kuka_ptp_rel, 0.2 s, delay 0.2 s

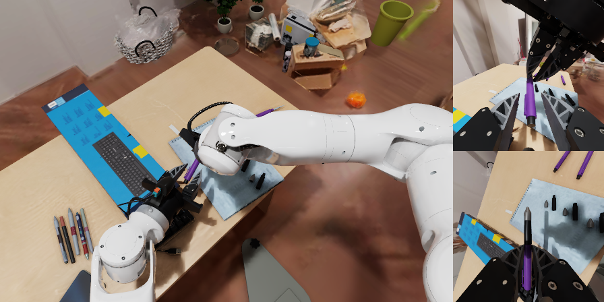R joints -35 -37 24 -111 140 -31 -77, 478 -184 144, 49 -6 -87, -80 -42 -42, 14. L joints 73 -82 -58 -86 -6 19 -36, 467 -146 131, 40 -87 -28, -91 -42 0, 36. Camera 155 2 763, 40 -34 -85, -64 -77 0

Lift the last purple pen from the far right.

R: PTP_REL {A1 -0.01, A2 0.00, A3 -0.04, A4 -0.05, A5 -0.06, A6 -0.10, A7 0.02}
R: GRIP(0.0)
L: GRIP(36.3)
